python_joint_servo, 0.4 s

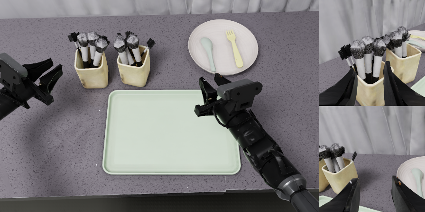R joints 20 84 -56 -19 -15 30, 432 -115 194, 90 41 -16, 38 -90 -19, 36. L joints 21 100 -73 -93 58 115, 480 278 181, 78 -60 -18, -61 -79 -6, 35. Camera 8 -2 857, 47 1 -88, 1 -100 -1
right.servo_j([0.345, 1.474, -0.980, -0.340, -0.269, 0.529])
right.gripper.move(0.036)
left.servo_j([0.369, 1.742, -1.266, -1.631, 1.007, 2.005])
left.gripper.move(0.035)

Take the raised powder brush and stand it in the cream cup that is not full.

left.servo_j([0.371, 1.741, -1.259, -1.627, 1.005, 1.997])
left.gripper.move(0.036)
